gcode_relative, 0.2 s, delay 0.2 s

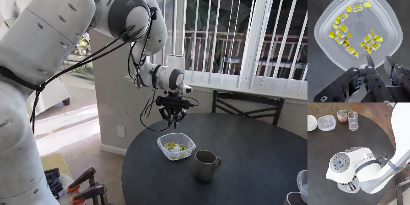R 633 183 137, 1 -1 -100, -62 79 -1, 24. Camera 55 -484 660, 52 75 -42, 83 -56 2

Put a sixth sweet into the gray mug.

G91 G1 X-5.8 Y-7.2 Z-19.9 A0.8 B0.8 C2.6 S29.5
